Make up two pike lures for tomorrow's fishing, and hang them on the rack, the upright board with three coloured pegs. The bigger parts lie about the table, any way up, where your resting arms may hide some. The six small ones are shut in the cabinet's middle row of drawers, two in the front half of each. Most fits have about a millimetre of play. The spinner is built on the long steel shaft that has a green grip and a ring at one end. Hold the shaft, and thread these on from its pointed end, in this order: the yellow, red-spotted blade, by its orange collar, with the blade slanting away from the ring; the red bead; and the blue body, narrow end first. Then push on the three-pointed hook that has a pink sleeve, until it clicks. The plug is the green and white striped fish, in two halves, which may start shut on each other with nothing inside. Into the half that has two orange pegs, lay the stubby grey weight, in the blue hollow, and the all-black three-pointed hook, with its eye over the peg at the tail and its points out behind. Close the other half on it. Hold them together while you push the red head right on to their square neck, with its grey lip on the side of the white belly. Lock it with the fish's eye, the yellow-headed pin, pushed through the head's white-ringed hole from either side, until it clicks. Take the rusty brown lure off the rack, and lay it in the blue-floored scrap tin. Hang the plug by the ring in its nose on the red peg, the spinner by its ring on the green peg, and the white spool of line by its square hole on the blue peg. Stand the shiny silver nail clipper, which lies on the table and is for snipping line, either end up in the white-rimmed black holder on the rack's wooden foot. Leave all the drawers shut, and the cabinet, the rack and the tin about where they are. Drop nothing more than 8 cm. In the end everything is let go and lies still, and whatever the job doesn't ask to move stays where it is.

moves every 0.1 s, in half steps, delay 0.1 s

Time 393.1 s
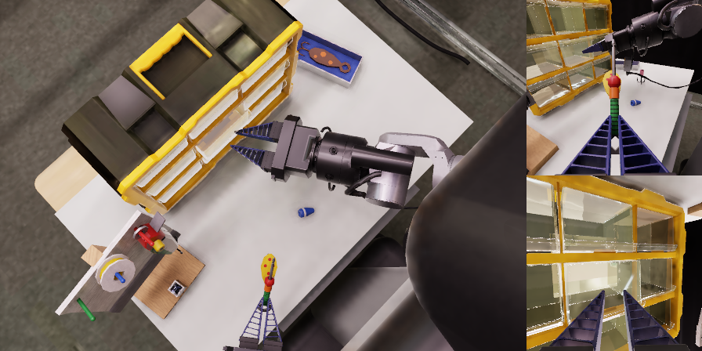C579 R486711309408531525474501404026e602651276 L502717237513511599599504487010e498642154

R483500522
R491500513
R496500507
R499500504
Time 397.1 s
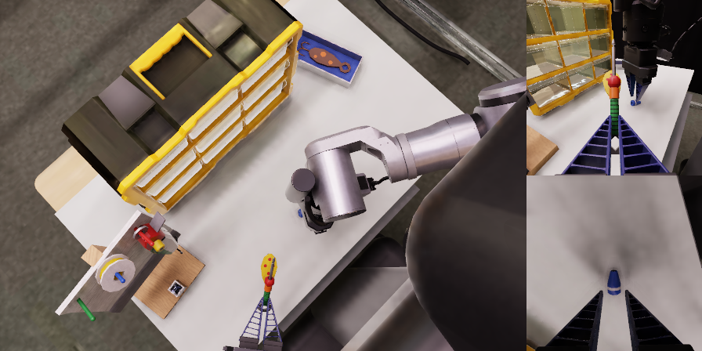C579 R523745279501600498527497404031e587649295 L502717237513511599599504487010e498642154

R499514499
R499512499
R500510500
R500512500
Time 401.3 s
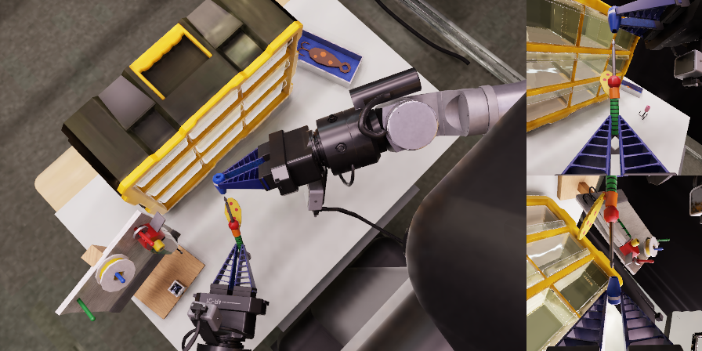C579 R483678281409531471502435424018e613639302 L491703260511509599594468492010e485639155

R499500504
hold
hold
hold
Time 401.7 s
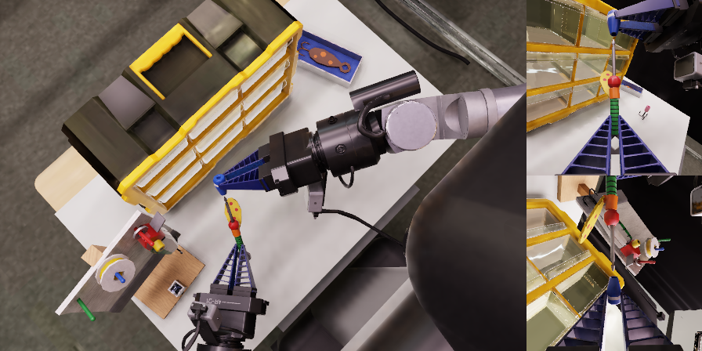C579 R483679281409531471501434425018e613640301 L491704260511509599594468492010e485639155

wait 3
R501504499501502501490
R501506496504502501490
R501508493
R501506493
R501508493
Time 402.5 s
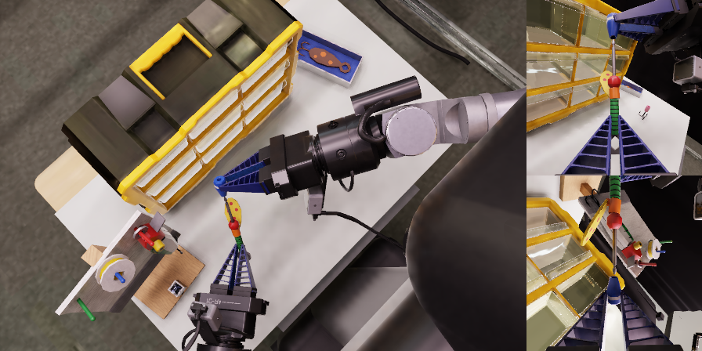C579 R483680280409531473501436423018e613640300 L491704260511509599594468492010e485639155

R503508494
R503506494
R503506494
R501504496
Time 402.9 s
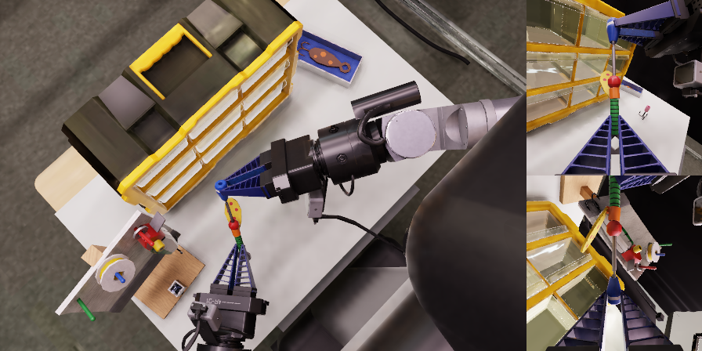C579 R484681279409531473501436423018e614641298 L491704260511509599594468492010e485639155

hold
hold
hold
R502512489497500500490
R505522480
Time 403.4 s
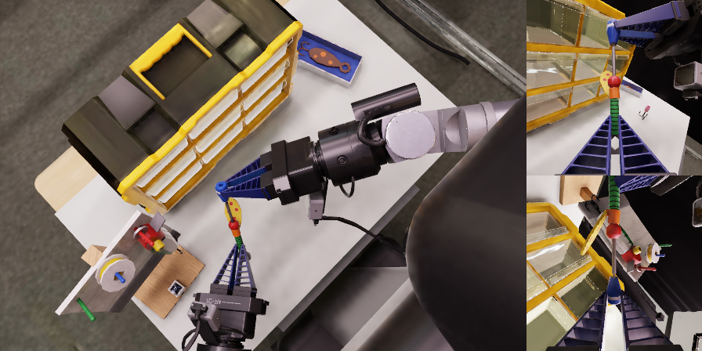C579 R484682278409531473501436423018e614642296 L491704260511509599594468492010e485639155

R506522484
R504516490496500499490
R504514490
R504514490
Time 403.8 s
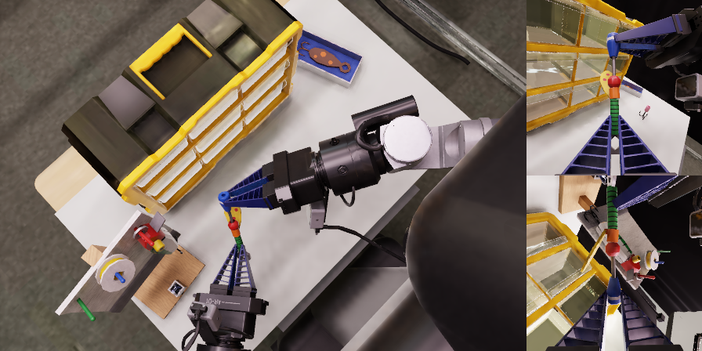C579 R485686275409531472501434425018e614644290 L491704260511509599594468492010e485639155

R502512491
R503510494
R503508494
R503508494
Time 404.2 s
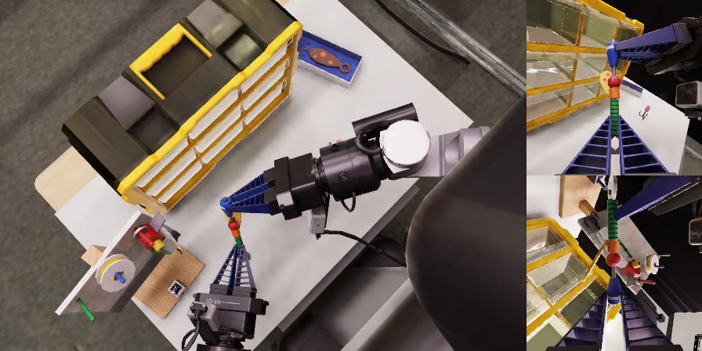C579 R485688273409531472501434425018e614645287 L491704260511510599594468492010e485639155

R503508494
R503506494
R500504497
hold
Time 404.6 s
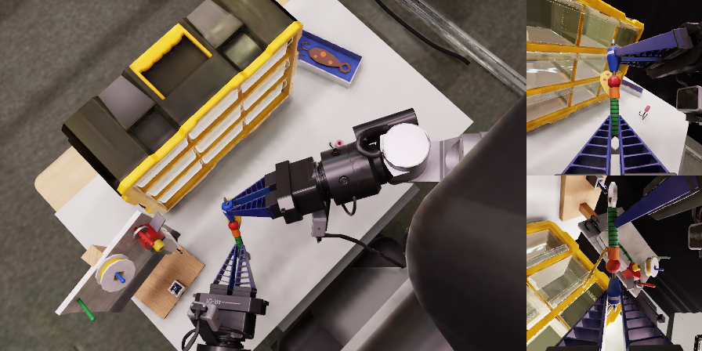C579 R486689272409531472501434425018e614646285 L491704260511510599594468492010e485639155

hold
hold
R500500500500500500514
R500500500500500500512
R500500500500500500510
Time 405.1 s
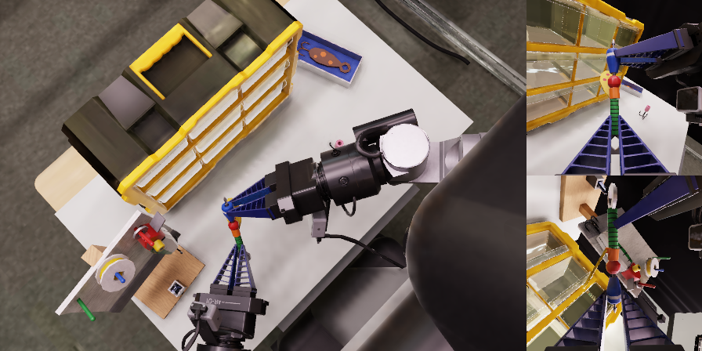C579 R486689272409531472501434425024e614646285 L491704260511510599594468492010e485639155

R500498500
R500498500
R500500500
hold
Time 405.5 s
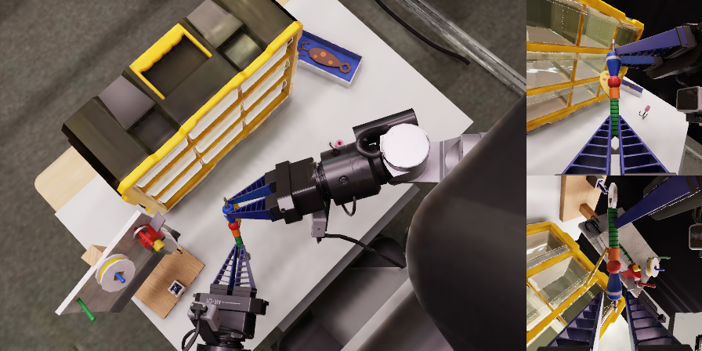C579 R486689272409531472501434425030e614646285 L491704260511510599594468492010e485639155

hold
hold
R522492506497500500500
R544484514
R552460518473510488500
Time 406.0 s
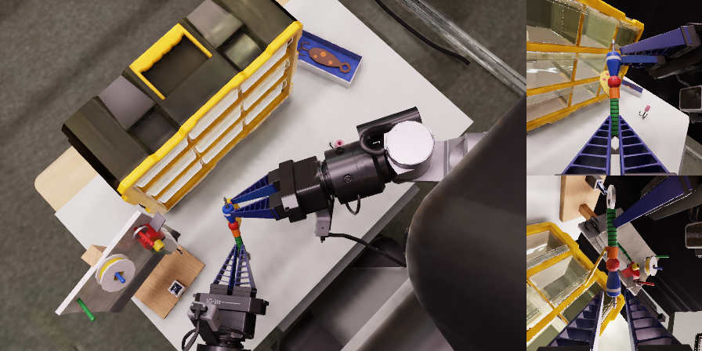C579 R489688273409530471501433426030e616644285 L491704260511510599594468492010e485639155

R532460510467512489500
R526446502464510489500
R526456505464512489500
R547456516450518487500
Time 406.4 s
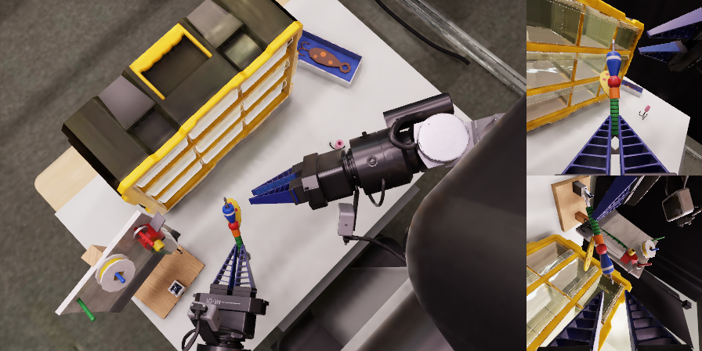C579 R496681276409532472488417445030e625636293 L491704260511510599594468492010e485639155

R575464528423530478500
R591492543418536480500
R598516547420538484500e569468392
R603548559421544485500
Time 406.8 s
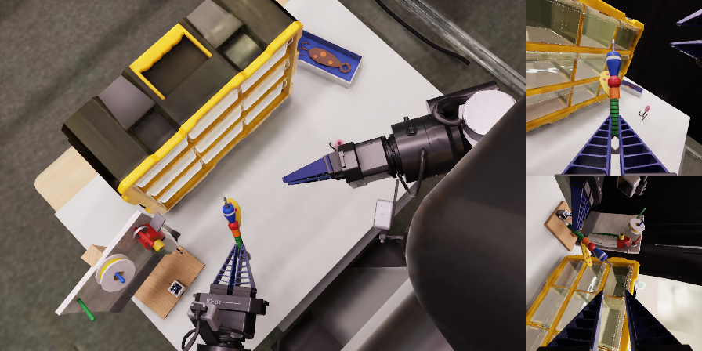C579 R512676282408529475470405501030e637626290 L491704260511510599594468492010e485639155

R602564561426544486500
R596584558429544489500
R589592557432544492500
R580602552433546496500
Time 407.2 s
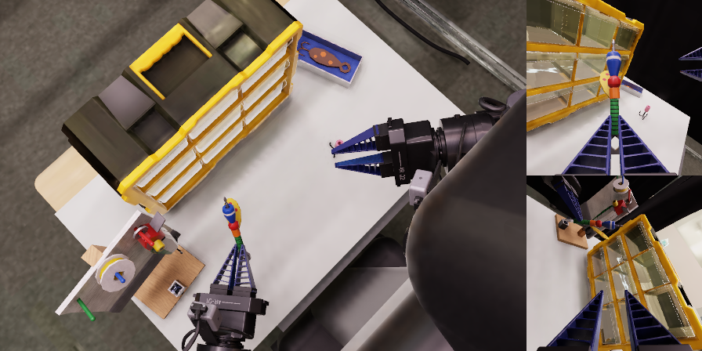C579 R531689294404526490474425561030e641625273 L491704260511510599594468492010e485639155

R572608549438546497500e466542466
R557618544439548501500
R547622546441552503500
R530622535445552504500
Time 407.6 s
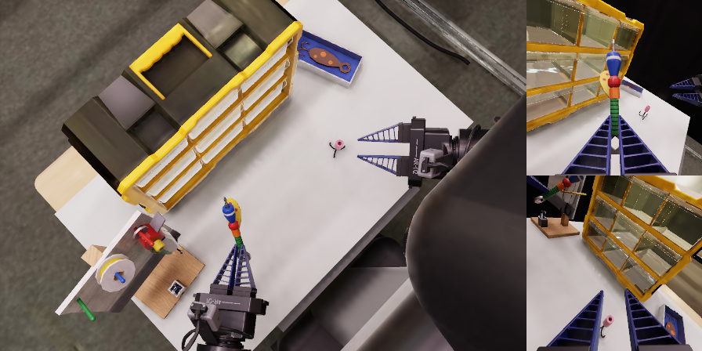C579 R545712305404525513503463593030e633634267 L491704260511510599594468492010e485639155

R514616529448550507500
R501590517459540506500
R495566512473530503500e433536493
R496532504487514502500e460520493
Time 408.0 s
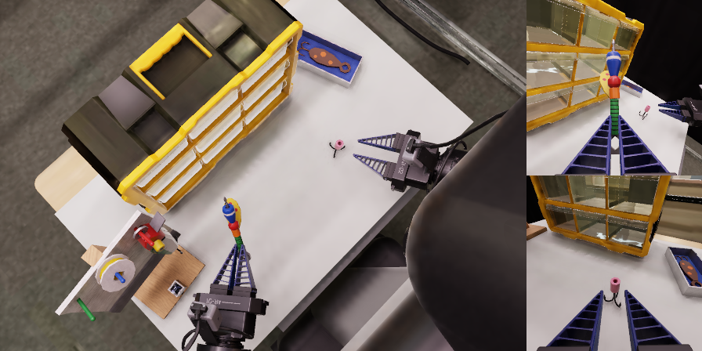C579 R547733310411529534535497594030e619645266 L491704260511510599594468492010e485639155

R500508503
R503502503
hold
hold
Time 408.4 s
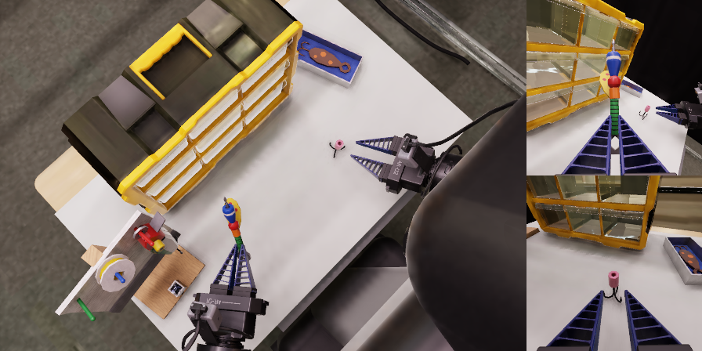C579 R547735310412530537539500592030e614647265 L491704260511510599594468492010e485639155

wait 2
R487504505
R479508508
R478508509
R488506508
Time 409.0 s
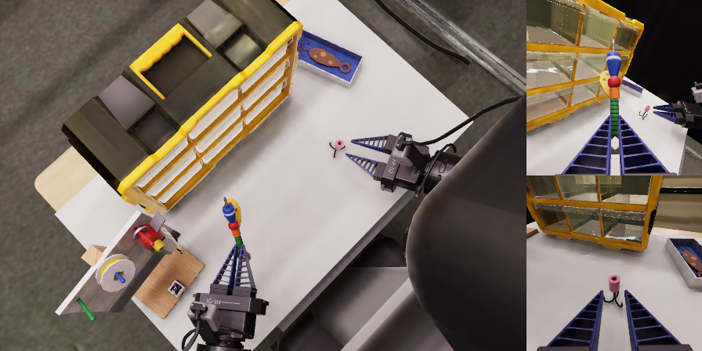C579 R544736311412529537538500592030e613648266 L491704260511510599594468492010e485639155

R490506505
R490506505
R490504505
R490504505
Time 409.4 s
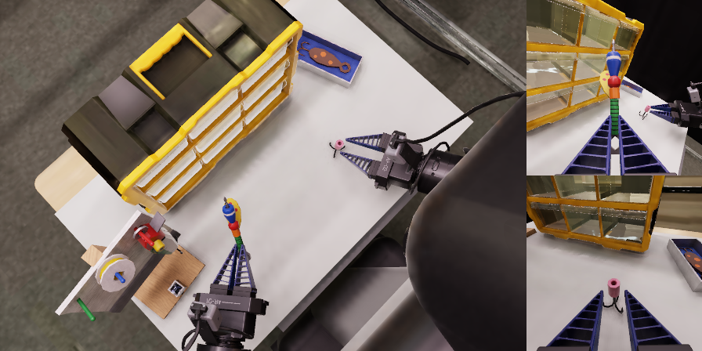C579 R542737312412529537538500592030e610649267 L491704260511510599594468492010e485639155

R490506505
R490504505
R494502503
hold
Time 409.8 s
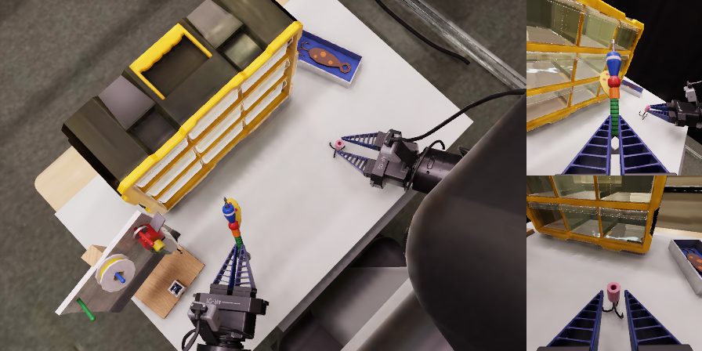C579 R540738313412529537538500592030e609649268 L491704260511510599594468492010e485639155

hold
hold
hold
R500502500500500500470
R500502500500500500470
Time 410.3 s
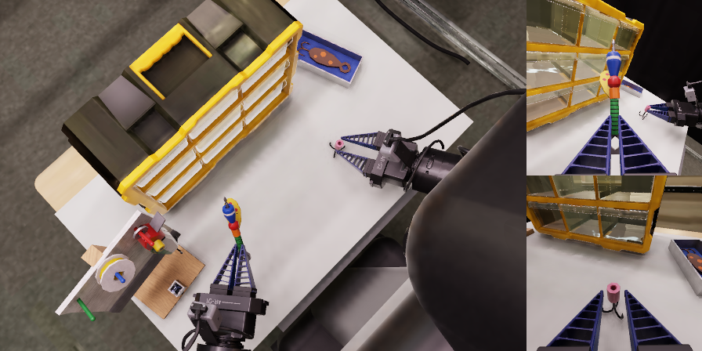C579 R540738313412530537538500592023e609649268 L491704260511510599594468492010e485639155

R500500500500500500484
R500498500500500500485
R500498500500500500485
hold
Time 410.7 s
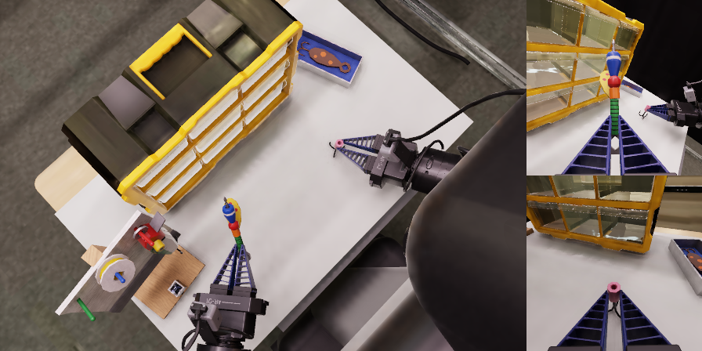C579 R540738313412530537538500592016e609649268 L491704260511510599594468492010e485639155

hold
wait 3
R501478499 L494478503503492494490
R501454499 L488458508507482487490
R508428480512476492490 L471430520513470480490
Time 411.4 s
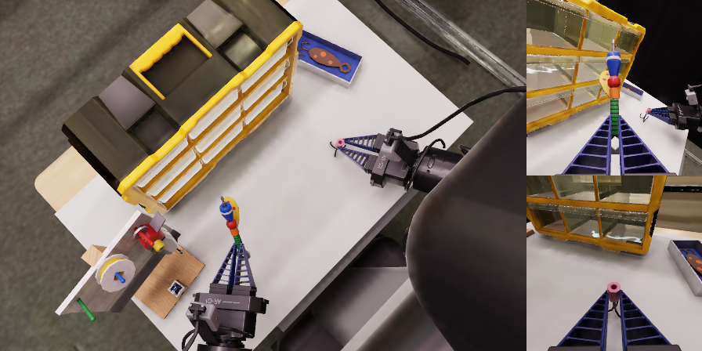C579 R540735313412530537539500592016e614647267 L490701261508508599594465496010e487638153

R513414463522452482490 L455412532514460475490
R501400457530444479490 L458424532511474483490
R479392451536442481490 L466444526504490493490
R454388452543444483490 L478474512
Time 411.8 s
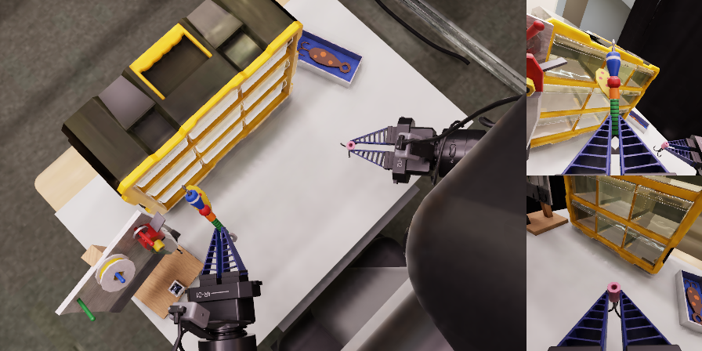C579 R542718307409539513505480598016e634633271 L482686267488501599587453511010e494637149

R437388456549444482490 L494490503
R417390457552448488490
R408394462553450492490e453426696
R402402462554454495490
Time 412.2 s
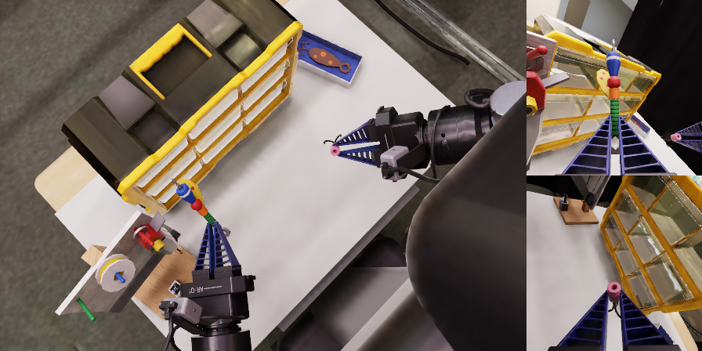C579 R529697299414551495465448578016e639617296 L480684268487500599587452511010e494637149

R401410466557456498490
R395418466557460500490
R391420471557462503490
R388424474557464509490
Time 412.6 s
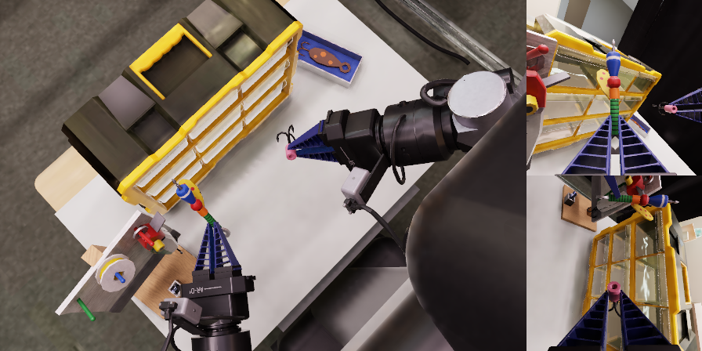C579 R508680294417556494446424536016e618611325 L480684268487501599587452511010e494637148

R387426478560466514490
R387434481562468519490
R386438480563466523490
R395450485565468527490
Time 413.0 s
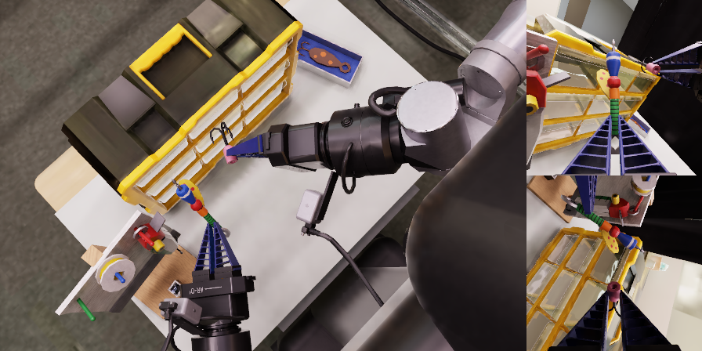C579 R485665290413549496452414484016e596616331 L480684268487501599587452511010e494637148

R403460487564468531490
R424478488558468534490
R440486491553470537490
R466506493545474536490
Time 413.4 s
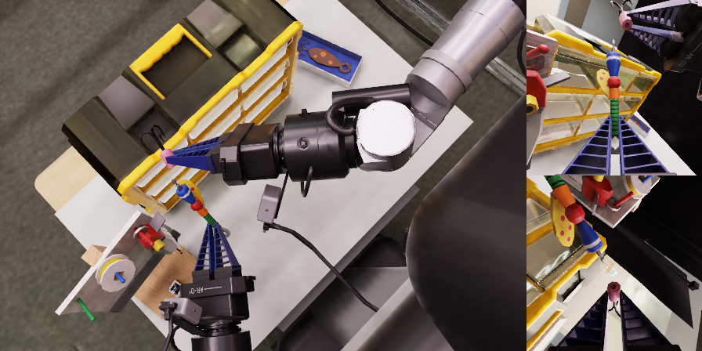C579 R466656286404527491484424437016e584620330 L480684268487501599587452511010e494637148

R483514495538476535490
R501532493523484519490
R511538491513494509490
R508524491506498503490
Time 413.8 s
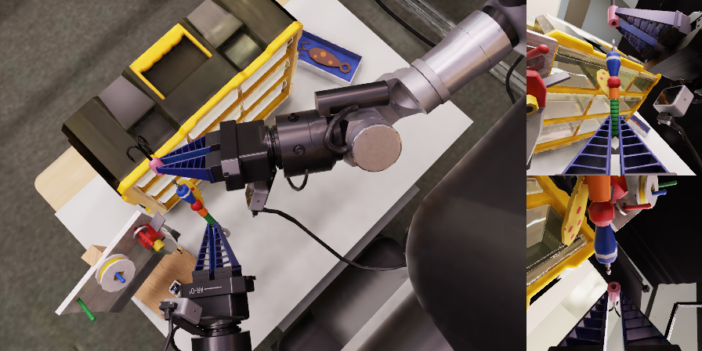C579 R464658283402509481510439421016e586627325 L480684268487501599587452511010e494637148

R503510497
hold
hold
hold
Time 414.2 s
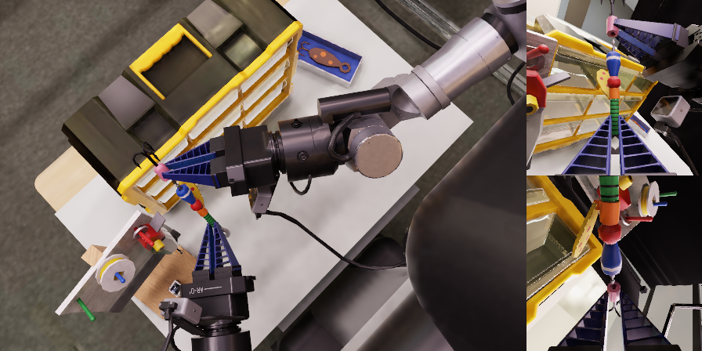C579 R465661282402509481510441420016e586628324 L480684268487501599587452512010e494637148

R501502501497500503490
R504504501496500504490
R506512500
R506510497
R504510496
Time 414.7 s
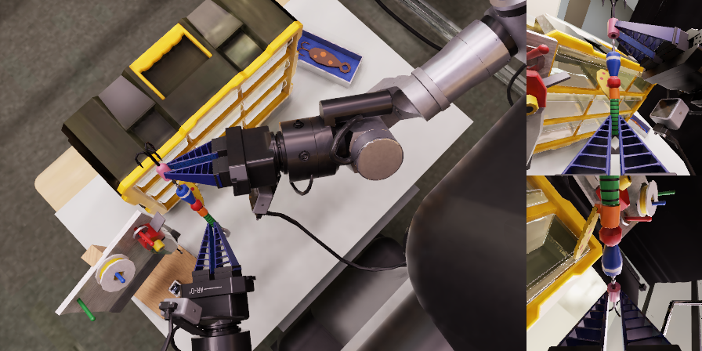C579 R465661282402507480511440421016e586629324 L480684268487501599587452512010e494637148

R504510496
R504508496
R504508496
R503506497
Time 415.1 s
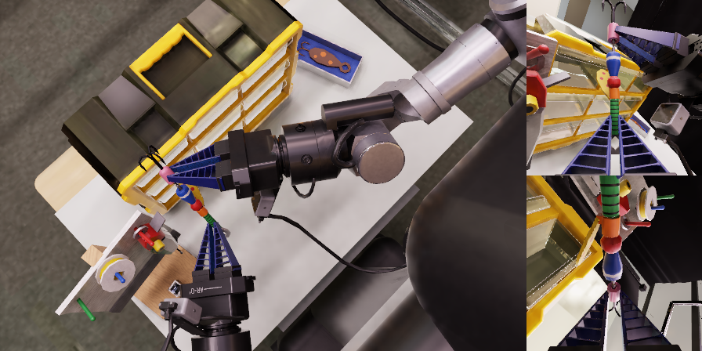C579 R466663281402507480511440421016e586630323 L480684268487501599587452512010e494637148

R501504499
hold
hold
R503506497
R505510494
